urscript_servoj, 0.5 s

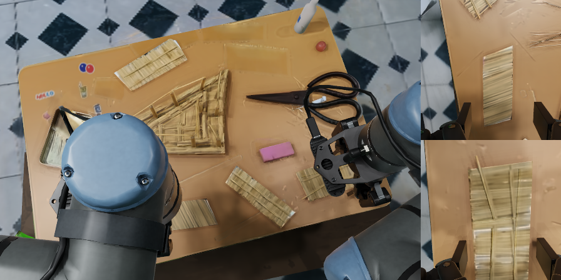R joints -69 -100 -130 -40 90 -77, 447 -280 16, 0 0 -100, 99 11 0, 67. L joints -107 -97 -114 -59 90 -104, 431 36 115, 0 0 -100, 100 -5 0, 58. Camera 344 -20 722, 28 -5 -96, -18 -98 0
servoj([-1.2125, -1.7526, -2.2633, -0.7032, 1.5760, -1.3371]) # right
rq_move(59) # right
servoj([-1.8619, -1.7014, -1.9922, -1.0237, 1.5718, -1.8210]) # left
rq_move(85) # left

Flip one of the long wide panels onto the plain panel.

servoj([-1.2125, -1.7620, -2.2670, -0.6898, 1.5760, -1.3371]) # right
rq_move(121) # right
rq_move(86) # left
